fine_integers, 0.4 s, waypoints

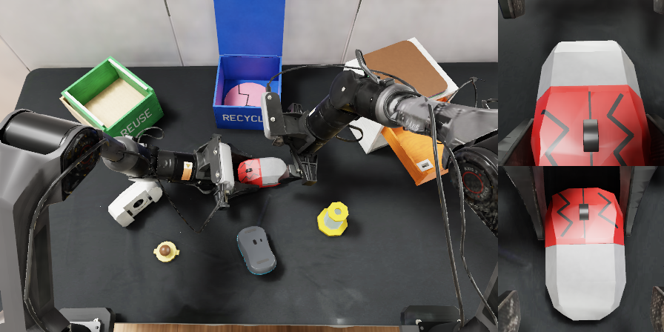R 335 -49 64, -5 47 -88, 99 10 0, 77. L 329 15 15, 11 -88 -47, -99 -13 0, 60. Camera -1 -5 718, 44 3 -90, 0 -100 -3
33507,-4892,6424,-18362,-20396,-4581,7737,32948,1473,1529,16744,-14772,10065,6010

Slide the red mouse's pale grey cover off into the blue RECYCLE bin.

33426,-2519,2414,-18357,-20403,-4591,7784,32884,1460,1529,16714,-14796,10033,4966
